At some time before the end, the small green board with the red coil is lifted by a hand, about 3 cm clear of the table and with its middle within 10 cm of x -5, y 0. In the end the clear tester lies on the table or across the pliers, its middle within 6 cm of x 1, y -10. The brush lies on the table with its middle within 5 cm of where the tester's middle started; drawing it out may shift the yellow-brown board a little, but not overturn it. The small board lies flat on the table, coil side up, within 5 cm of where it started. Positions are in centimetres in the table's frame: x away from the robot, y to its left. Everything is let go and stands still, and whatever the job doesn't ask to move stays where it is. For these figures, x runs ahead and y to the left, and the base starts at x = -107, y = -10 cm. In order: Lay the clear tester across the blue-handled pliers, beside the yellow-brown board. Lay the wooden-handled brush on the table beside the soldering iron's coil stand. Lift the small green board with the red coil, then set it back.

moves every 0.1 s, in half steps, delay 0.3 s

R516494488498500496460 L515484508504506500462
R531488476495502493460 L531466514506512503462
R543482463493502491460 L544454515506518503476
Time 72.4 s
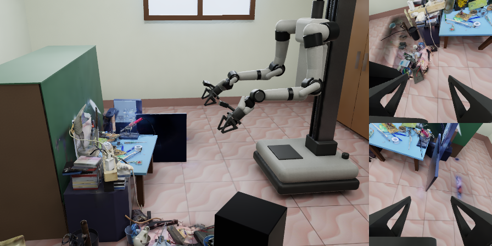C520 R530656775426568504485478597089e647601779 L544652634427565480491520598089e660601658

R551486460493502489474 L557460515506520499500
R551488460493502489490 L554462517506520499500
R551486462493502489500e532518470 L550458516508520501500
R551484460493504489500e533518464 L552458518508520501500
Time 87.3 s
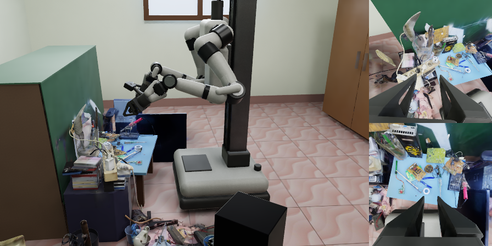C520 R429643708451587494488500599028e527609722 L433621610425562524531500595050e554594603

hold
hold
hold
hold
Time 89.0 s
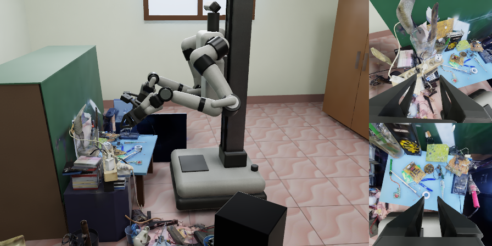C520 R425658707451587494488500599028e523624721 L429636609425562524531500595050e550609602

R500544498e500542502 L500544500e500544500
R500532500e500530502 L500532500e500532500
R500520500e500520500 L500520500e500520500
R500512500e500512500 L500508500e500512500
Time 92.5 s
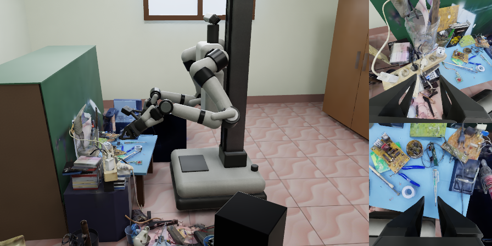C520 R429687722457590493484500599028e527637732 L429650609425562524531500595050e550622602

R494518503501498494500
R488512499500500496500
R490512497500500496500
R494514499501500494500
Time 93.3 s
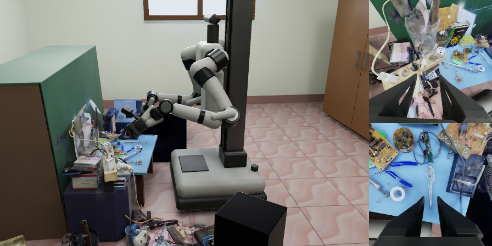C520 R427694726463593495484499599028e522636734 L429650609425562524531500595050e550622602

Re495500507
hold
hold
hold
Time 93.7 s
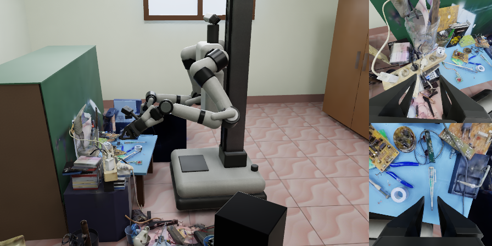C520 R426694725464593493484501599028e521636734 L429650609425561524531500595050e550622602

hold
hold
hold
hold
R490518499498498500500
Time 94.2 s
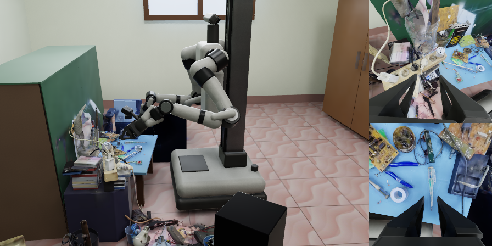C520 R426694725464593494484500599028e520635734 L429650609425561524531500595050e550622602

R482534500
R488528501
R488520497498498500500
R487520494
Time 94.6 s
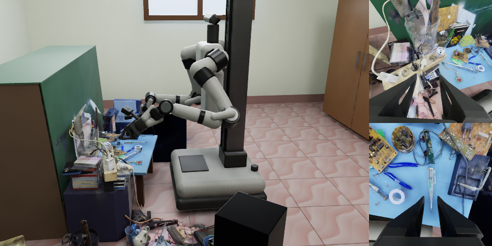C520 R425697725464593494483500599028e519635735 L429650609425561524531500595050e550622602

R486522496
R491518495
R491514493
R491510493
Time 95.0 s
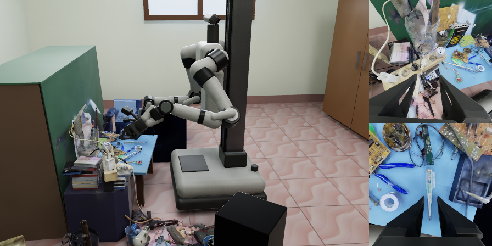C520 R423702726464593494483500598028e517635735 L429650609425561524531500595050e550622602

R495512495
R495514493
R497514494
R497508494
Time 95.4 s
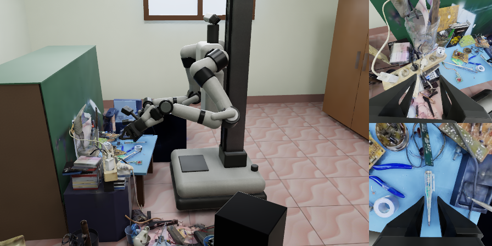C520 R422704726464593494483500598028e515634734 L429650609425561524531500595050e550622602

R497502496
R497500496
R499500494
R498500496
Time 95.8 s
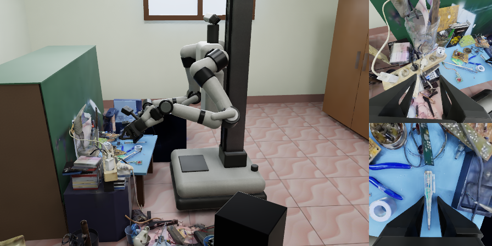C520 R421707726464593494483500598028e514634734 L429650609425561524531500595050e550622602

hold
hold
hold
R500500500500498500472
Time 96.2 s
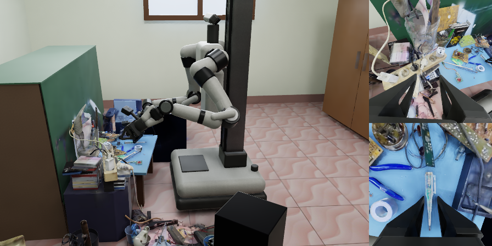C520 R421706725464593493482500598028e514634734 L429650609425561524531500595050e550622602

R500500500500498500472
R500502500500500500486
R500502500500500500491
R500500502502500500491
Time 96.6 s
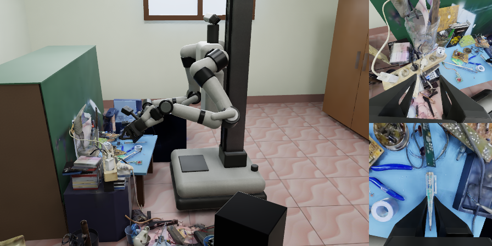C520 R421706725464593493482501598012e514634734 L429650609425561524531500595050e550622602

R500500502502500500491
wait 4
R500478502
R500454502
R497436496500494502491
R501436494500486500491
R501464488498474498491
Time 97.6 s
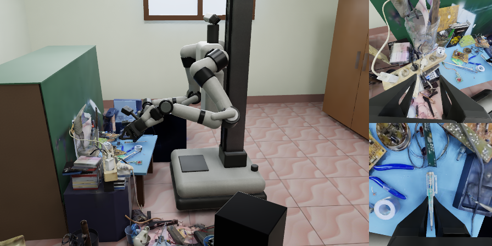C520 R421704724464593493482501598010e514634734 L429650609425561524531500595050e550622602

R496488485498466500491
R498500486500464500491
R499504488502464500491
R498502486500464500491
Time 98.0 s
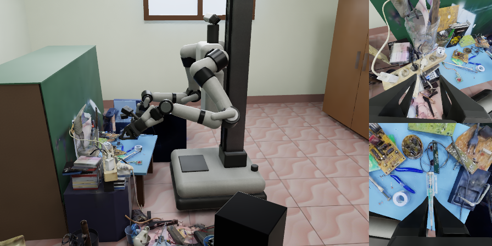C520 R420693722465593488469501595010e513632741 L429650609425561524531500595050e550622602

R495500487500464500491
R495500489500464500491
R495500489500464500491
R493500491502466500491
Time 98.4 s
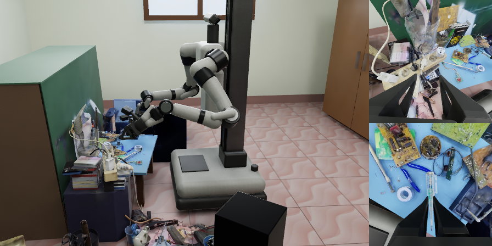C520 R420693718469593479446501584010e509626752 L429650609425561524531500595050e550622602

R493500491502466500491
R494500487500464500491
R493500489502464500491
R493498489502464500491
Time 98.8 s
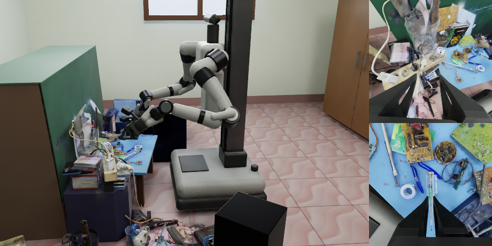C520 R420694714476593472426501568010e504619758 L429650609425561524531500595050e550622602

R494498487500464500491
R495498487500464500491
R495500489500464500491
R496500485500464500491
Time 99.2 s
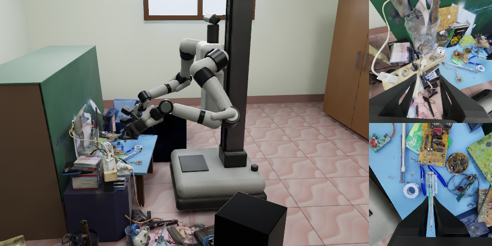C520 R419694710484593466411501546010e498613761 L429650609425561524531500595050e550622602

R496500485502466500491
R496498481500466500491
R494498479498464498491
R495498477498464498491
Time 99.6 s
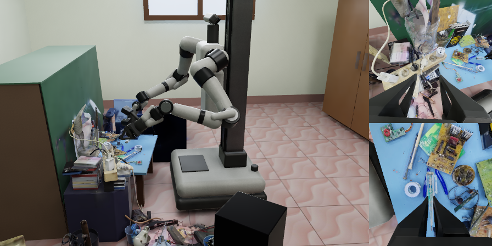C520 R419694708492593464402500522010e493609761 L429650609425561524531500595050e550622602

R495498477500464500491
R497498475500464500491
R499498478500464500491
R497506477498464500491
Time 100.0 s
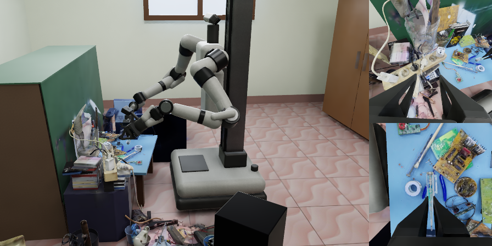C520 R418694705502593463400501496010e489606759 L429650609425561524531500595050e550622602

R497514477498466498491
R500524482498480498491
R497524488498494500491
R497522496
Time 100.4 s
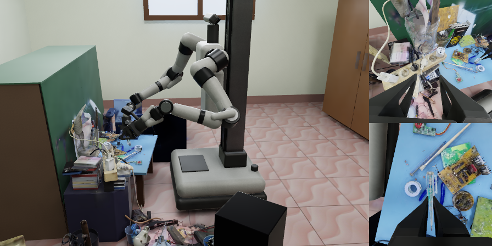C520 R418695701511593465404501470010e484606754 L429650609425561524531500595050e550622602

R498522498
R500518496
R501516494
R501512494
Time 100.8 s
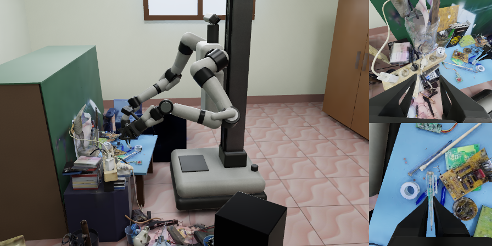C520 R417699700514593466406501465010e482607749 L429650609425561524531500595050e550622602

R500512496
R500514496
R502514496
R502510496
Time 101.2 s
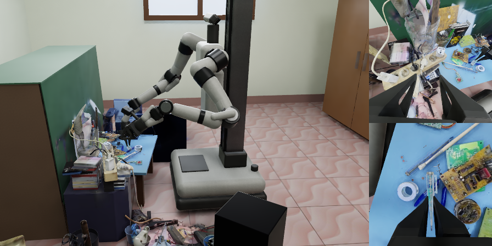C520 R417702699514593466406501465010e482608747 L429650609425562524531500595050e550622602

R500504496
hold
hold
hold
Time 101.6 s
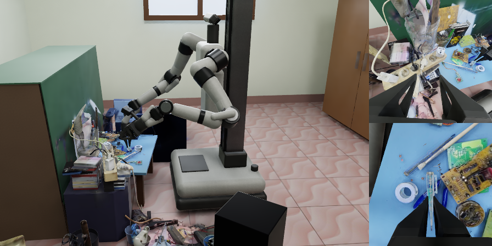C520 R417704699514593466406501465010e481608745 L429650609425562524531500595050e550622602

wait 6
R500502500500498500514
R500502500500498500514
R500500500502500500512
hold
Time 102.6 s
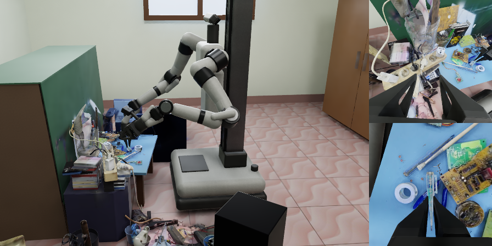C520 R417704699514593465406501465010e481609745 L429650609425561524531500595050e550622602

hold
hold
hold
hold
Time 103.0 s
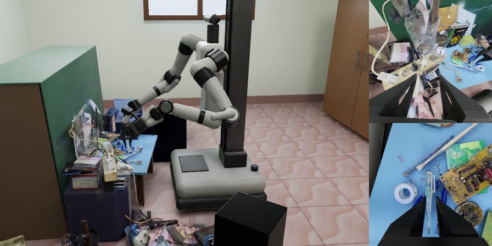C520 R417704699513593465406500465022e481609745 L429650609425561524531500595050e550622602

hold
R498478504496500498500
R497454508490500497500
R495444505488508497500
R494446503490516497500
R500470482492526497500
R504490466496532498500
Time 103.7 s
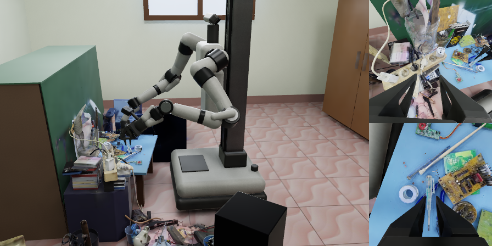C520 R417698698514591460406500466022e482608748 L429650609425562524531500595050e550622602

R513504457496534498500
R512500453494534499500
R503496458494536501500
R503496458494534501500
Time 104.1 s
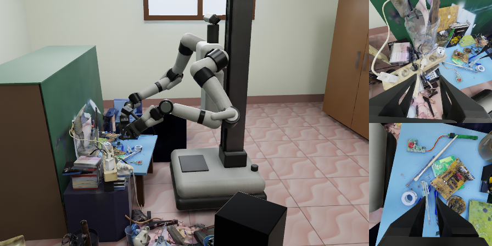C520 R415691693507589454401499485022e485608753 L429650609425561524531500595050e550622602

R504498454494534499500
R502494448492534499500
R503492446492536501500
R500492450492536501500
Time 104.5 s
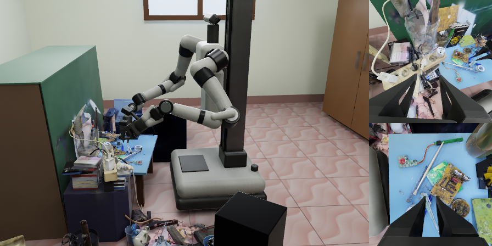C520 R416690686494588452400499510022e489612752 L429650609425561524531500595050e550622602

R502494452492536501500
R500492450492536501500
R500502452496530498500
R497510457500522496500
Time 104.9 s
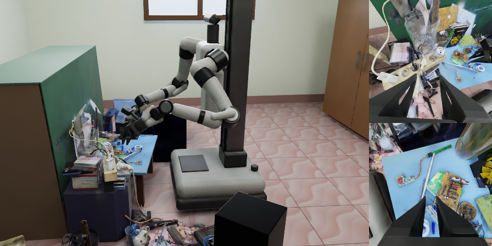C520 R416689676481586452406499534022e493619746 L429650609425561524531500595050e550622602

R494512467500518496500
R494508483502512498500
R497514492504506498500
R496518498506502497500
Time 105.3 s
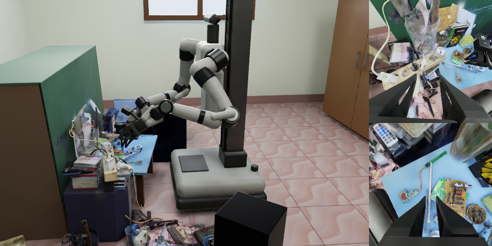C520 R416689667473585455414500551022e496624737 L429650609425561524531500595050e550622602

R494518497504500497500
R491512495504500498500
R491512491504500498500
R493512489504500498500
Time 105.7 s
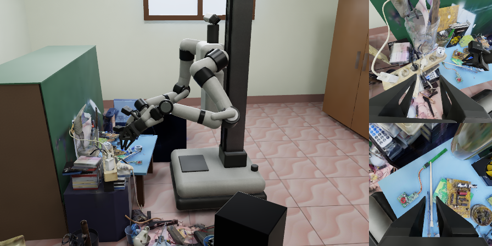C520 R416692666474587458416501555022e495625732 L429650609425562524531500595050e550622602

R495508493
R497502496
hold
hold
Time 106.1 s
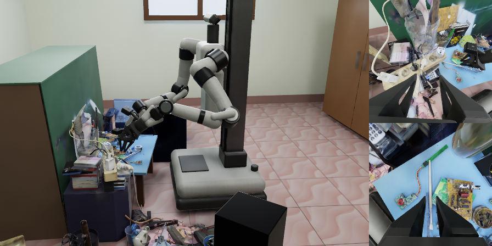C520 R415695665475589461417501555022e493624729 L429650609425562524531500595050e550622602

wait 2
R491516489500498500500
R487530478500496500500
R490522481
R488514482
R485518488
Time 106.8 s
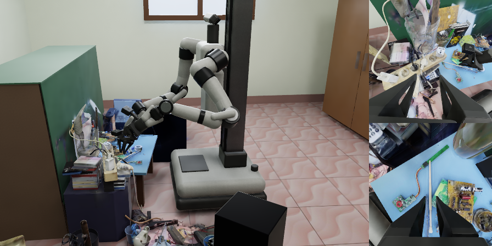C520 R415697663476589461416500554022e492623727 L429650609425562524531500595050e550622602

R490520487
R493516489
R491512491
R491508493
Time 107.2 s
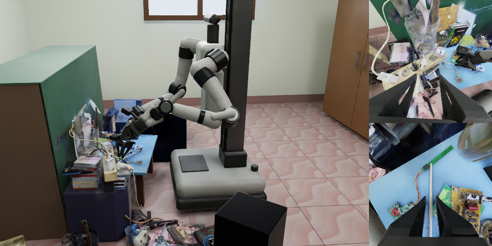C520 R413702660476589461415501553022e489622722 L429650609425562524531500595050e550622601

R493510495
R494514497
R496514498
R496508498
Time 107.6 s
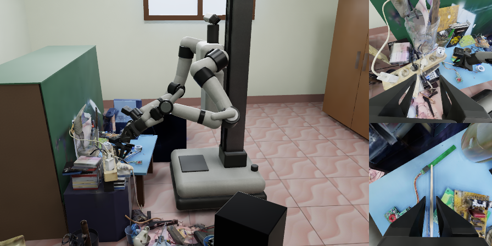C520 R412704658476589461415501553022e488621718 L429650609425562524531500595050e550622601

R496502498
R496498500
R496500502
R498500504
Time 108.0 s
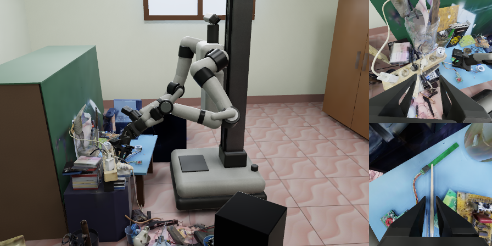C520 R412706657476589461415501553022e487620716 L429650609425562524531500595050e550622601

hold
hold
hold
R500502500500498500478
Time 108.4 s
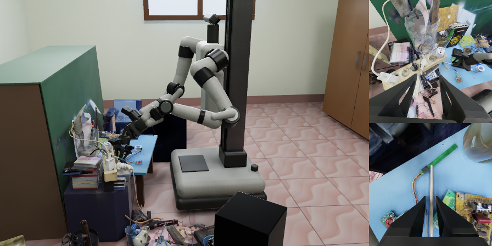C520 R411706657476589460415501553022e487620716 L429650609425562524531500595050e550622601

R500502500500498500478
R500500498500500500491
hold
R502504500
hold
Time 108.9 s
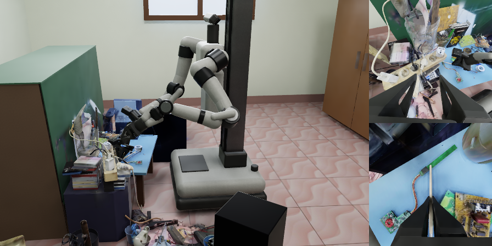C520 R411706657476589460415501553006e487620716 L429650609425562524531500595050e550622601

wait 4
R500478502
R502452502
R499424506500502502496
R504420519500506500496
R506454549500520498496
R511492572500530498496
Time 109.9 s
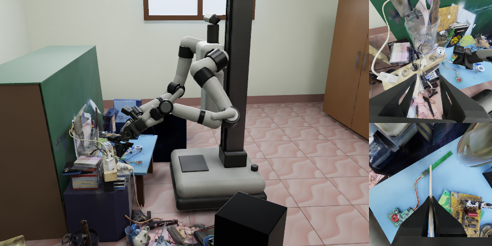C520 R410699657475589461416500554006e488621719 L429650609425562524531500595050e550622601

R517518560502524496496
R521520559502522496496
R512506564498528498496
R506500549498522500496
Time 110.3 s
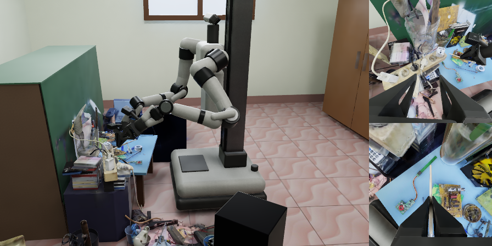C520 R410689666469588464424499565006e493624726 L429650609425562524531500595050e550622602

R511508556500524498496
R515506562500530498496
R512506550500524498496
R512506548500522498496
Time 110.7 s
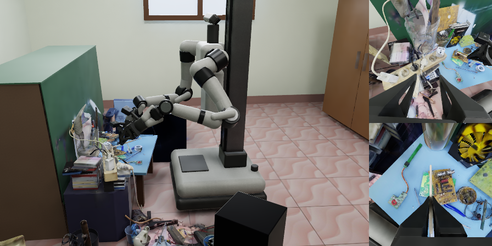C520 R412689677464588470435500576006e500628728 L429650609425562524531500595050e550622601

R513502556498528500496
R510502552498524500496
R515506546498522498496
R512502554498528500496
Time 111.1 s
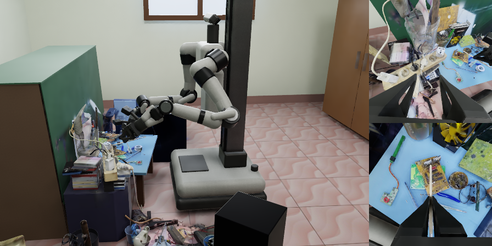C520 R413690688459589478450499586006e506632728 L429650609425562524531500595050e550622601

R506502549500524500496
R511504546498522498496
R512500554496528500496
R508500551498524500496
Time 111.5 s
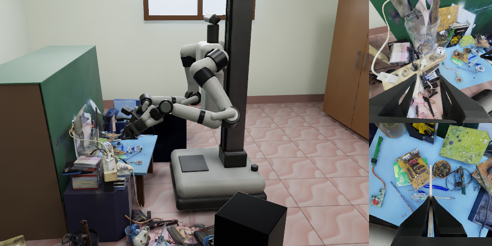C520 R415690701456588486466498594006e513634726 L429650609425562524531500595050e550622601

R511504546498524498496
R512502552498528500496
R506498549500524500496
R509502545498522500496
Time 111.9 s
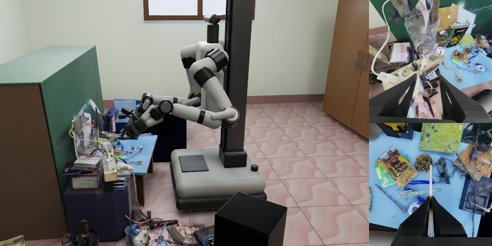C520 R416690711454589493482499598006e516636723 L429650609425562524531500595050e550622601

R510502554498528500496
R508502549500524500496
R505526523498514500496
R500522502e500502500 Le500502500
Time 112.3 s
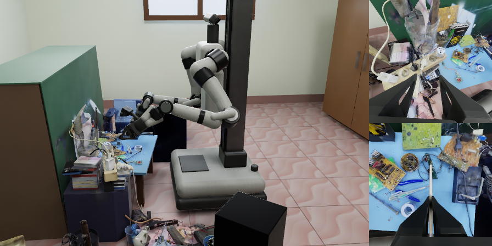C520 R418690722454589500500499600006e518636719 L429650609425562524531500595050e550622601

R505534511500506500496
R502534514500504500496
R503540510
R500532502
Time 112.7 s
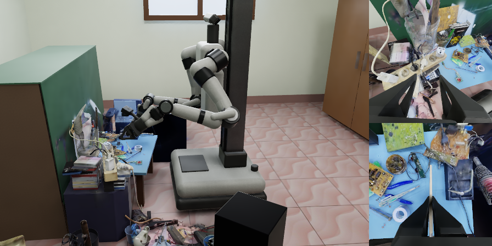C520 R418693726453588504510501600006e518636716 L429650609425562524531500595050e550622601

R500518498e498500500 Le500502500
R498514500
R498516502
R500520500
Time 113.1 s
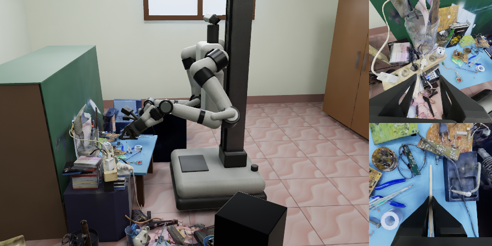C520 R419700728454589505511500599006e518636717 L429650609425562524531500595050e550622601

R498516500
R496508498e496500500 Le500502500
R494508497
R494510497
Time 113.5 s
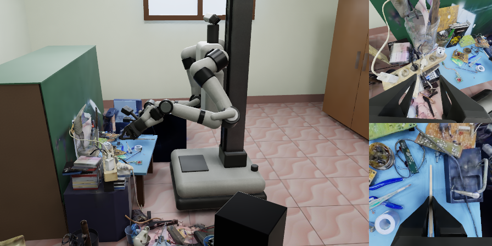C520 R420703729454589506511499599006e518636717 L429650609425562524531500595050e550622601

R498514500
R498508500
R496502498
R494498497
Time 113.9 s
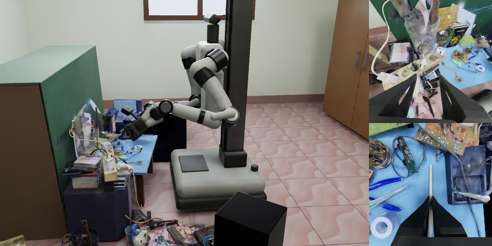C520 R419705728454589506511499599006e518636717 L429650609425562524531500595050e550622601

R494498497
hold
hold
hold
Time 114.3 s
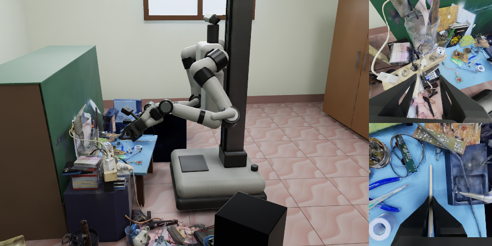C520 R419706729454589506511499599006e518636717 L429650609425562524531500595050e550622601

hold
R500502500500500500516
R500502500500500500516
R500502500500500500512
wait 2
